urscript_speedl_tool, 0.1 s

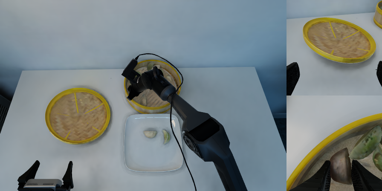R -51 732 420, -36 88 31, 54 -7 84, 27. L -292 625 75, -1 36 93, 100 6 -1, 99. Camera 773, 0 89 46, 100 0 0

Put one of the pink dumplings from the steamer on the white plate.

speedl(in_tool([0.000, 0.000, 0.000, 0.00, 0.00, 0.00]), a=5) # right
rq_move(201) # right
speedl(in_tool([0.000, 0.000, 0.000, 0.00, 0.00, 0.00]), a=5) # left
rq_move(0) # left
